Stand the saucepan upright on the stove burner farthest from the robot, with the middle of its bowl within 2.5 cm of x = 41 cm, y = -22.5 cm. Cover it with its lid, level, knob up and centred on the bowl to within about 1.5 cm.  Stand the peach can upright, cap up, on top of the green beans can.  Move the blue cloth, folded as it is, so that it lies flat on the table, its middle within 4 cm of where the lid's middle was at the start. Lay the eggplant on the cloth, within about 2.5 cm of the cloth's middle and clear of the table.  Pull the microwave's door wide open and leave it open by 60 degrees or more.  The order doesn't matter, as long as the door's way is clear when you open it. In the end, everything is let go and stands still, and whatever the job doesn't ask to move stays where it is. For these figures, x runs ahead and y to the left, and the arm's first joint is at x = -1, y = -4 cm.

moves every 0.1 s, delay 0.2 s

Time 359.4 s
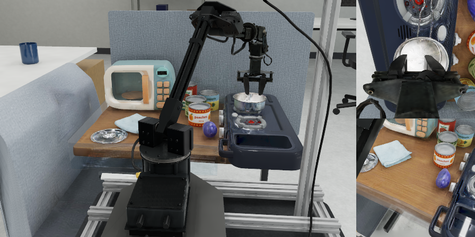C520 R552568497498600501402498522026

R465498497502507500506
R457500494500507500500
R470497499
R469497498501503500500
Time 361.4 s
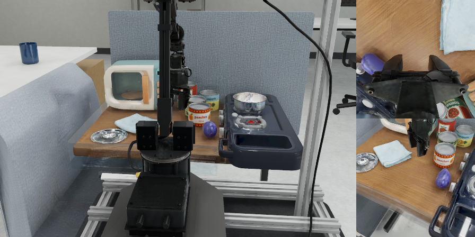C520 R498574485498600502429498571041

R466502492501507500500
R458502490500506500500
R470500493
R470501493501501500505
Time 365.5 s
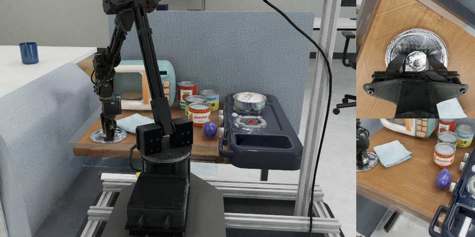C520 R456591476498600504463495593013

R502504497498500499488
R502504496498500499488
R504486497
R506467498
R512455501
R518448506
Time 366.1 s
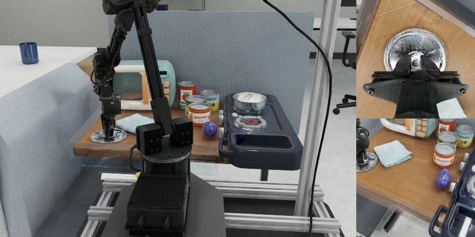C520 R457588474500600501463500593013

R514465507
R509484506
R505495502
R504497500
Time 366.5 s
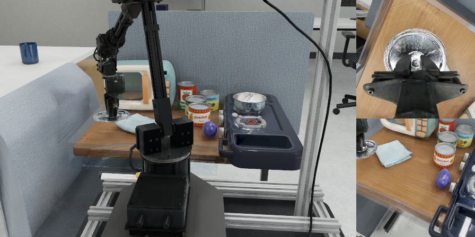C520 R460576475499600502463497593013

R504497500
R504497500
R504497501
R504497501
R504497501
R504497501
R504497501
R503497501
R501498501
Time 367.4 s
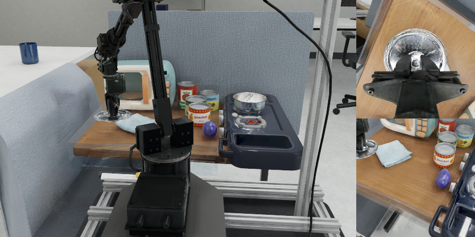C520 R460576475499600502463498593013

hold
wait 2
R515484503500502500490
R530468507500505500490
R538472512502508501490
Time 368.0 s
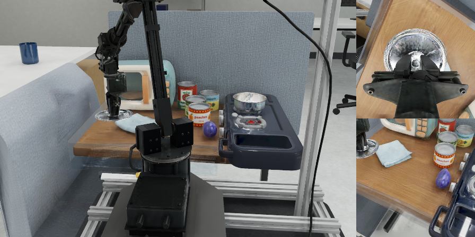C520 R462574475500600500462500593013

R540484513502508501490
R540492510500507500490
R540496510500507500490
R540499510501507500490
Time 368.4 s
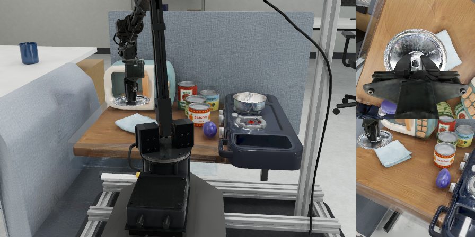C520 R476566479500600502469498595013

R541501510500507500490
R530500507500505500490
R530501507500506500490
R533502507499505500490
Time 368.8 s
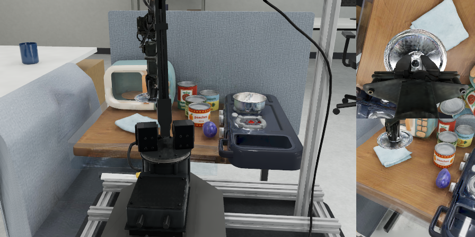C520 R490565482500600504476496597013

R539503509499506500490
R530505506499505500490
R530505505498506500490
R533504507499505501490
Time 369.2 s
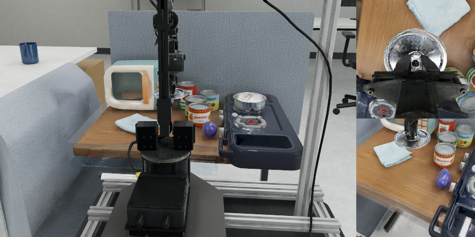C520 R502564485501600505481496598013

R538505509499506501490
R530506505498506501490
R529505505498505501490
R533504507499505500490
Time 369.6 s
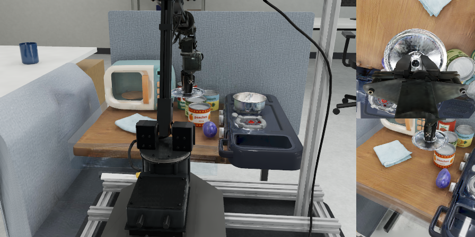C520 R513564488501600505486496599013

R538505508499506500490
R529506504498505501490
R529507504498505501490
R532506507499504501490
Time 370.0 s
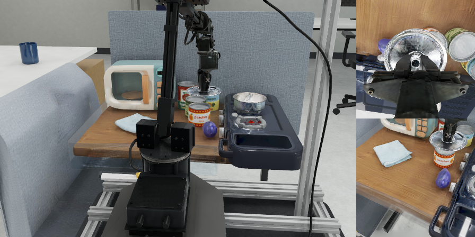C520 R525564491501600504491496600013

R538506508499505501490
R529507504499505501490
R529507504499505501490
R532505506499505501490
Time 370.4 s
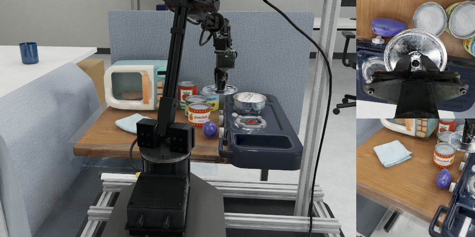C520 R537564494502600504496496600013

R536506508499506501490
R528508504499505502490
R524511503499504502490
R520511503498503501490
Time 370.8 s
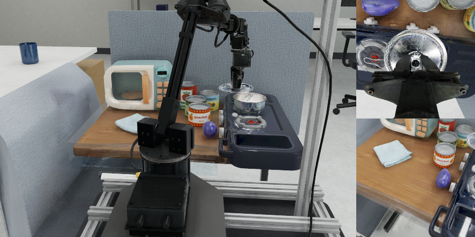C520 R549564496502600504501496600013

R519511504499503501490
R516511502
R512509501
R506511500
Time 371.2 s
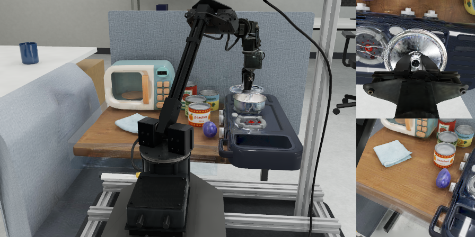C520 R556565498502600504504496600013

R503512500
R501513501
R501513501
R501514500
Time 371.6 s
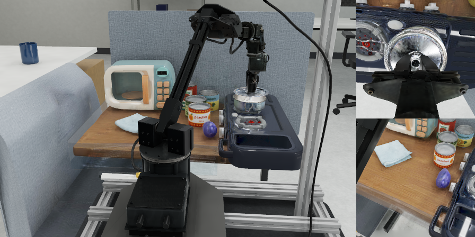C520 R557567498501600503505497600013

R501513500
R501510500500501501515
R500508500500501501515
R500507500500501501512
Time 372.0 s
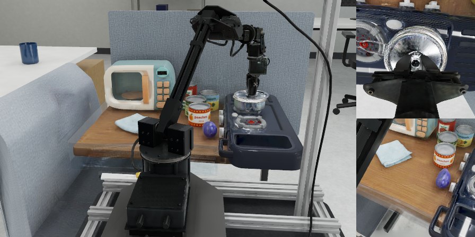C520 R558569498501600503505497600015

R500507500
R500506501
R500506500
R499507500
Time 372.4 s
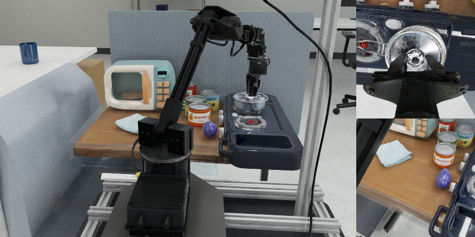C520 R558569498501600503505497600027

R499508500
R499507500
R499507499
R499508499
R499507499
R499506501
R500506501
R499506500
R499507500
R499506500
R500507500
R499506500
R500507500
R496491499
R493474498
R479484497499504501500
R468494498501507499500
R459502495500506500500
R467504499
R467503500500501500507
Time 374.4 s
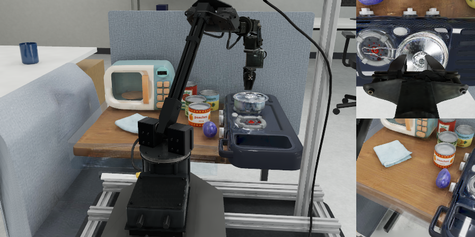C520 R551565495501600502515498599027

R464506498501505500507
R457508495500505500500
R467505498
R467504498500502500500
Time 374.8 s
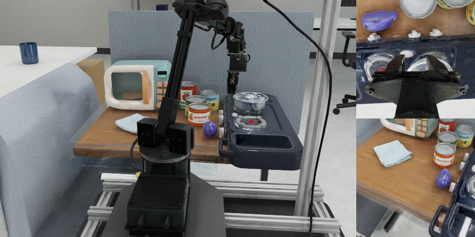C520 R539566493501600502522498598033

R463507496500505500500
R456509495500505500500
R466506498
R466505497500501500507
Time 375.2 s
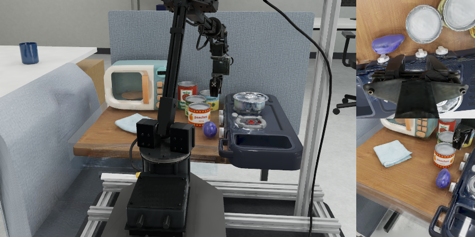C520 R527568491501600502530497595033

R463507495500505500507
R457508493500504500500
R467507496500501500500
R467507495499502500500
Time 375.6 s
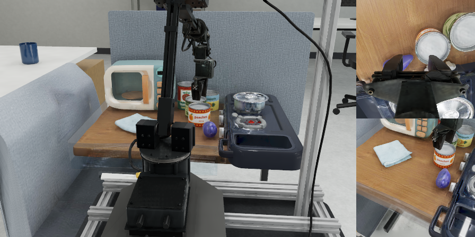C520 R516570489501600503537497593040

R463507494500505500500
R457509492500504500500
R466507494
R467507494499501500506
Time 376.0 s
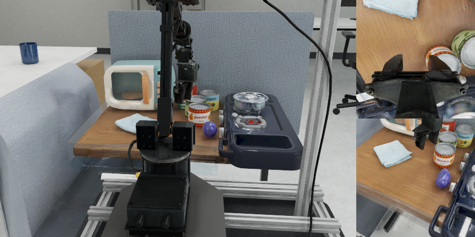C520 R504572487501600502544497590040

R463508493500504500506
R457509491500504500500
R466507493
R467507493499501499500
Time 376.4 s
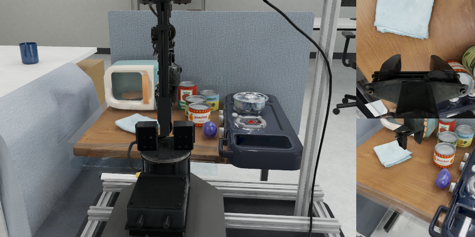C520 R492574485501600502551498586045

R466507493500504499500
R464508492500503500500
R467509491499501500500
R479508493
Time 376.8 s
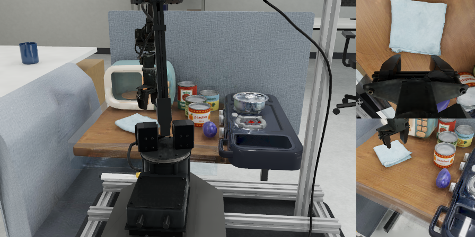C520 R481574484501600503556497583045

R485511494499501499505
R487514495499502499505
R488516494499501499500
R489515494498501499500
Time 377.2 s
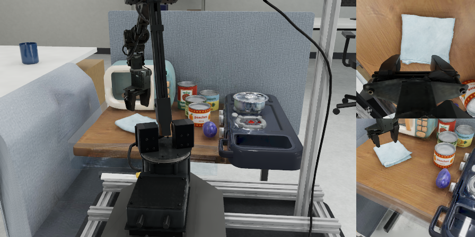C520 R475575483501600504558496581050

R491514494498501499500
R492513495499501499500
R491512495
R492512495498501499500
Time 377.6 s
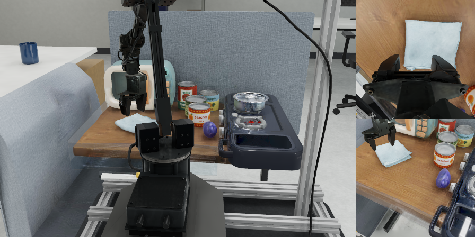C520 R472578483501600504560496580050

R493512495
R495509496
R496507496
R496506497
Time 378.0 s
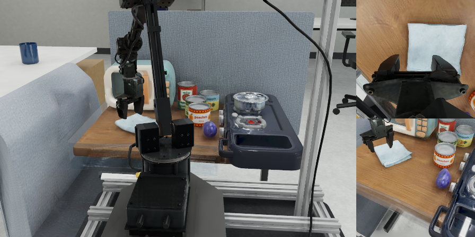C520 R470580482501600503561497579050

R497506497
R497505497
R497506496
R497506496
R498506497
R498506497
R497505497
R497505497
R498506496
R498506496
R497506497
R497516496
R497525495
R497531492
R497532492
R497527493
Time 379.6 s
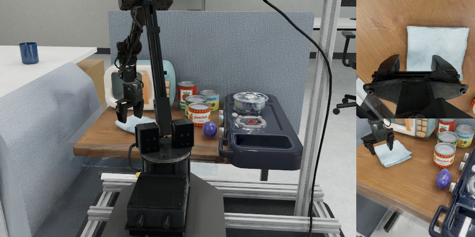C520 R470586482501600504561496579050

R498523493
R498515494499500499460
R499514492498500499460
R499513490496500499464
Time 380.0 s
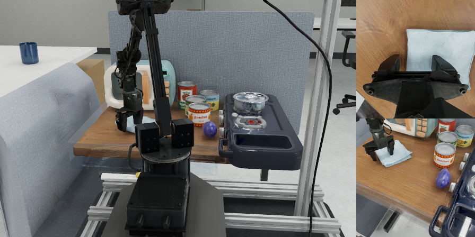C520 R470590484501600507561494579037

R500513491496500499482
R501513491496500499492
R501513491496501499492
R502513491496501499492
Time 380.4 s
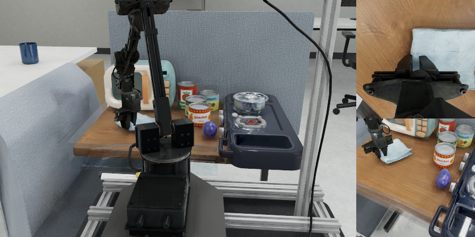C520 R468590483501600507560494580009

R500502489496500499492
R498492487496501499492
R497485487497501499492
R496481488
R495486493
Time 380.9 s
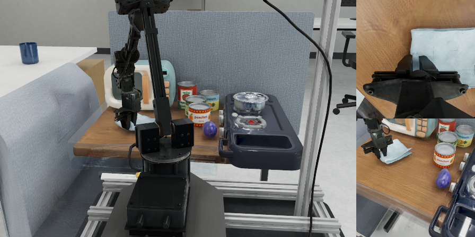C520 R469588481502600504561496579009

R496496495
R497502495
R497503495
R497503495
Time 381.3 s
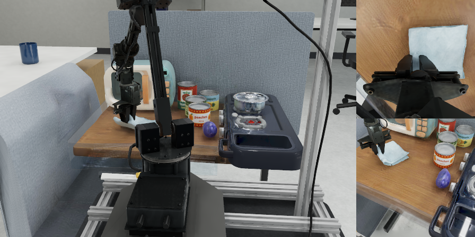C520 R469584480501600505561495579009

R497503495
R497503495
R497503495
R498503495
R499502496
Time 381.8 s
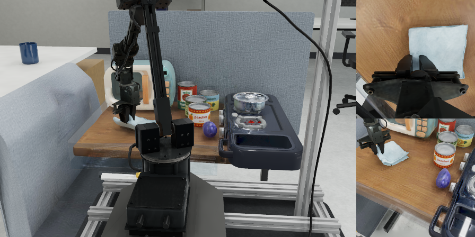C520 R468584480501600505561495579009

R499503496
R499503496
R499502496
R499503496
R499502496
R499503496
R499502496
R499502496
R499502496
R489503486
R478504475
R481502481
R480501481501497501492
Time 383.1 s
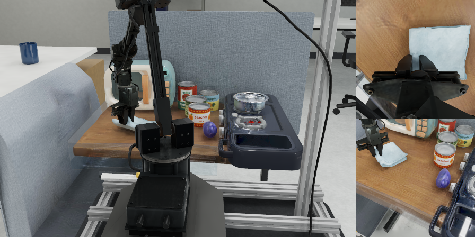C520 R466585475503600501563497577009

R479502480
R482502482
R483503485
R486505486
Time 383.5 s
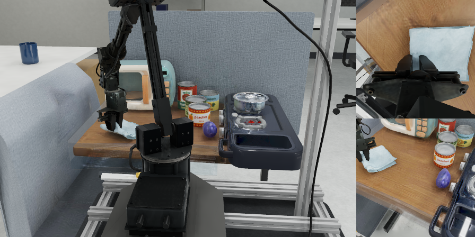C520 R459586468502600501562498579009

R488505487
R490504491
R492504492
R494505493
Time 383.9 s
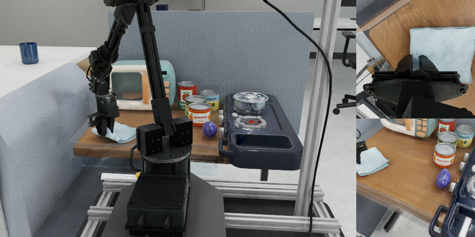C520 R455587464502600501562498579009

R495506494
R494506494
R495506494
R495507493
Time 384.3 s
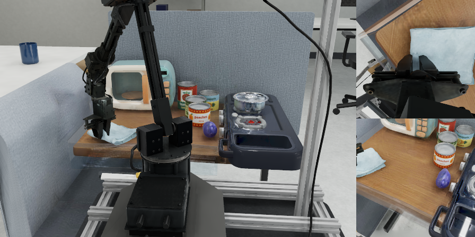C520 R453588462501600502562497578009

R497505495500499500522
R499504497499499499522
R499504498499500499517
R499503499
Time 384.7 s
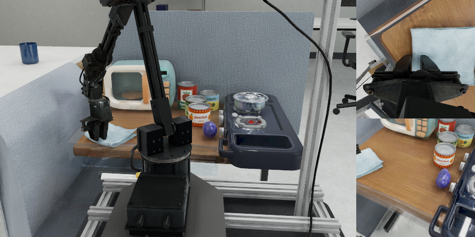C520 R452588461501600503562497579028

R499503499
R500503499
R499504499
R499503499
R500503499
R500503499
R499503500
R500503500
R500503499
R499503499
R500503500
R500502500
R499502499
R499503499
R500503500
R499503500
R500486500500498500500
R502469500
R509474503500490500500
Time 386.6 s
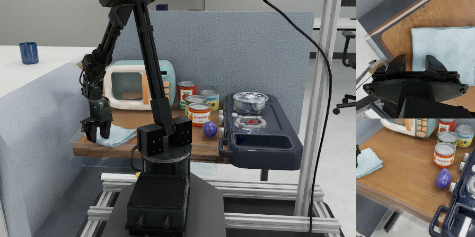C520 R452589460502600501562498579030

R516485506501482501500
R522494507499482500500
R526496508499484499500
R527497508499484499500
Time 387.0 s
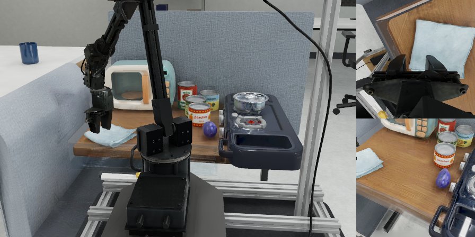C520 R456581461502600501542498591030

R528498507498483499500
R528498506498484498505
R528498506499484498505
R528498506499483498500
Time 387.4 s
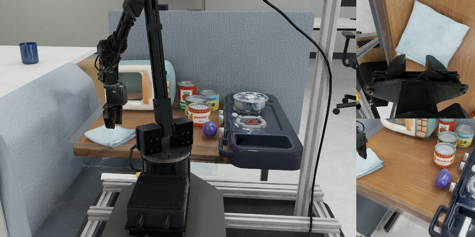C520 R465580465503600500516499599032

R528498506498483498500
R528498505498483498500
R528498505498483499500
R528498505498483499500
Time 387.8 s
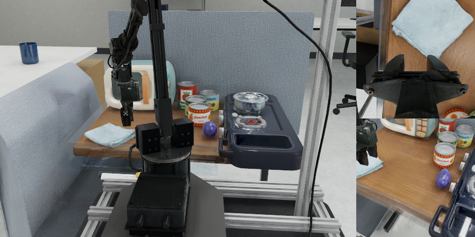C520 R473579468505600500488501599035

R529499505498484498500
R529499505498484498506
R528498504498483498506
R528498504499483498500
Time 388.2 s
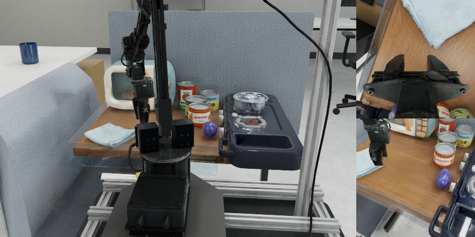C520 R482578470507600499461503592037

R528498505499484499500
R528498505498483499500
R528498505498483498500
R528497505499483498500
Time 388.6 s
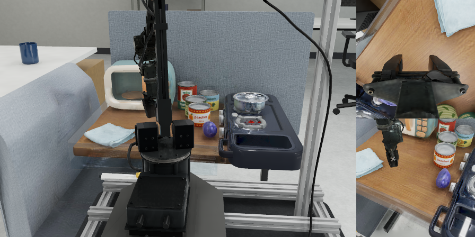C520 R491577473509600499437506578040

R528498505499483499500
R528498506499483499505
R528497506499484498505
R528497506499484498500
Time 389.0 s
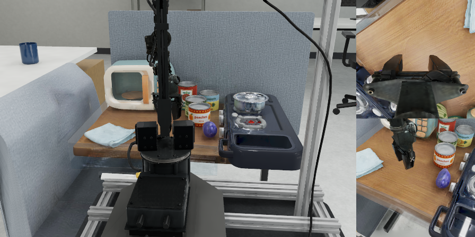C520 R499577473511599498419510557043

R528497507500483499500
R528498507499483499500
R528498507499483498500
R528498507500483498505
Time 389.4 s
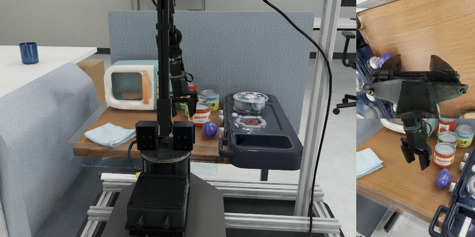C520 R507575475513599499406512532045

R526500505499484498505
R519500504500491499500
R517503504500491499500
R516504505500488499500
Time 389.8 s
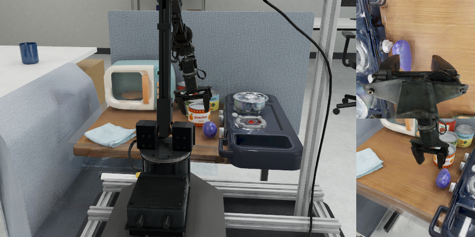C520 R515574477514599500402514511050

R516505504500490499500
R512506504500492499500
R509508503500492499500
R507509503500492499500
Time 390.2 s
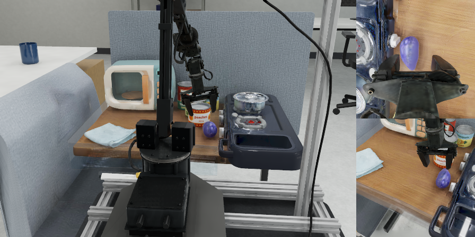C520 R518575478515599502401515496050

R507509501499493499500
R507510501499493499500
R506508501500495499500
R505505500
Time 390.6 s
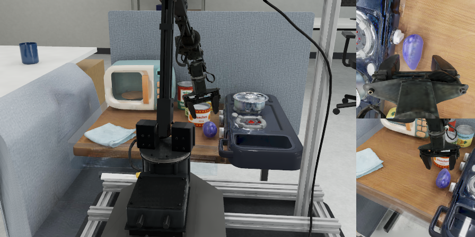C520 R519577479515599504402516486050

R504503500
R504502500
R504502500
R504502500
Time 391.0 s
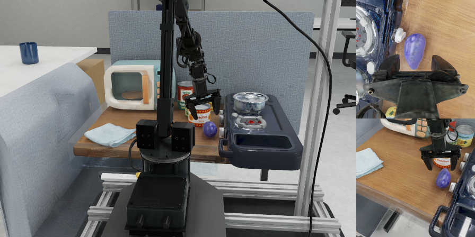C520 R520578479516599504403516484050

R504502500
R503502501
R503502501
R503502500
R504502500
R504502501
R504502501
R504502500
R503503500
R504511500
R506517501
R507522500
R507524499
R507524498
R506524497
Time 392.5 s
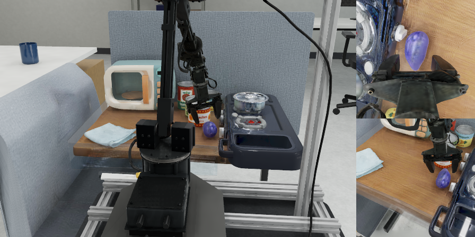C520 R521583481516598506403517483050

R505516497498501500460
R504509496498501501460
R503504498499501500464
R502505497499501500465
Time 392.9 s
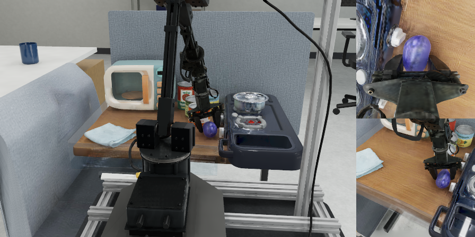C520 R522588481516598505403517482036

R503504498500501500465
R503504498500501500465
R499489497
R496473497
R487464497
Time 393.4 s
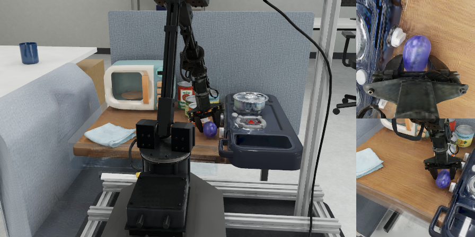C520 R522588481516598505403517482036

R479462499
R483476501
R491491503
R497499501
